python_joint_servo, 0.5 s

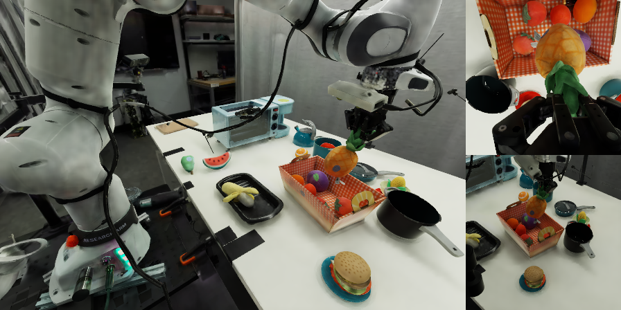R joints -21 25 0 -92 9 121 -8, 655 -222 218, 9 10 -99, 28 95 13, 16. Camera 86 -451 473, 46 74 -49, 84 -54 -4
arm.servo_j([-0.368, 0.438, -0.002, -1.606, 0.150, 2.104, -0.147])
arm.gripper.move(0.016)

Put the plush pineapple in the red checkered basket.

arm.servo_j([-0.383, 0.409, 0.020, -1.654, 0.123, 2.132, -0.170])
arm.gripper.move(0.000)
